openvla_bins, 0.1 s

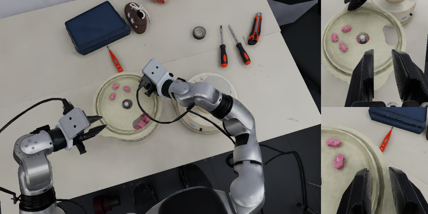R -51 -88 699, -69 -34 64, 58 -79 20, 23. L -156 41 584, 67 -29 68, 55 81 -20, 20. Camera 831, 0 -25 -97

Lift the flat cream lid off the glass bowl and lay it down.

128 129 132 128 128 128 68 128 128 128 128 128 128 60
